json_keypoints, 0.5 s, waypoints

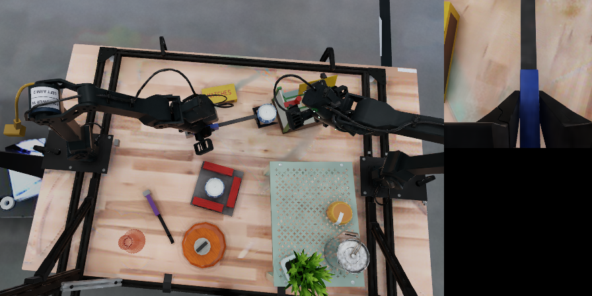R 179 -187 153, 56 32 -77, -51 86 -1, 79. L 106 83 54, 17 -50 -85, -94 -34 1, 13. Camera -200 25 1005, 25 2 -97, 9 -100 1
{"right": {"points": [111.9, -225.4, 245.0, 203.9, -229.3, 153.4, 153.2, -143.8, 152.8]}, "left": {"points": [86.0, 143.0, 155.5, 90.8, 77.6, 53.7, 121.9, 88.7, 53.4]}}

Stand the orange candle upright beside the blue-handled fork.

{"right": {"points": [49.2, -224.9, 273.9, 131.8, -196.8, 177.7, 47.2, -145.0, 171.6]}, "left": {"points": [86.2, 142.9, 155.6, 97.1, 79.7, 53.7, 115.9, 86.4, 53.5]}}
